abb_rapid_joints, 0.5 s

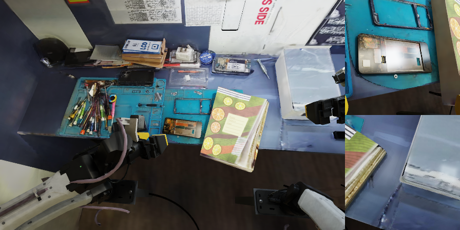R joints -25 66 67 -65 -22 -36, 258 -362 227, 53 17 -83, 29 -96 -1, 93. L joints -50 35 18 -20 -8 -46, 177 135 124, 62 -52 -58, -21 -83 52, 80. Camera -4 3 739, 39 11 -91, 7 -99 -9
T_ROB_R: MoveAbsJ [-25.3,65.8,66.9,-65.2,-21.7,-36.4], vmax, fine, tool0;
T_ROB_R: g_MoveTo 92.8;
T_ROB_L: MoveAbsJ [-50.2,34.9,18.3,-19.9,-8.1,-46.0], vmax, fine, tool0;
T_ROB_L: g_MoveTo 79.9;

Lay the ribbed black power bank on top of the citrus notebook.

T_ROB_R: g_MoveTo 94.0;
T_ROB_L: MoveAbsJ [-5.2,56.0,40.8,-50.6,33.3,28.5], vmax, fine, tool0;
T_ROB_L: g_MoveTo 84.5;
